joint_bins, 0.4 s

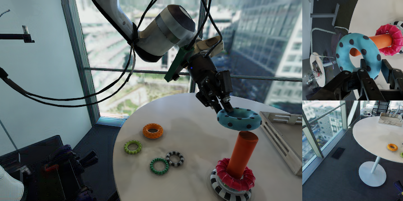R joints 0 24 -11 -105 -53 112 35, 576 -282 214, -19 -77 -61, 17 59 -79, 30. Camera 203 -437 432, 54 70 -47, 79 -61 0

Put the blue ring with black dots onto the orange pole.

126 128 126 126 125 131 128 1
